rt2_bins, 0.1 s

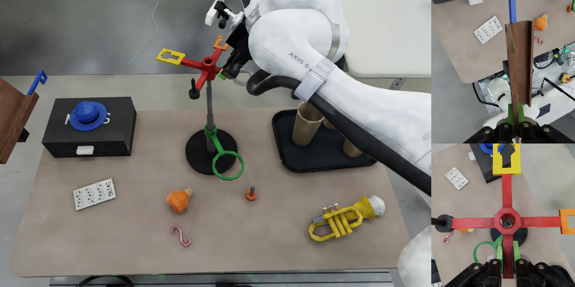R 573 -32 407, 18 46 -87, 93 -38 -1, 15. L 435 502 471, -30 -39 -87, -9 -90 44, 6. Camera -1 -8 982, 54 0 -84, -2 -100 -1

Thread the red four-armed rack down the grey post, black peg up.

0 128 128 126 128 128 128 255 128 128 128 128 128 128 255
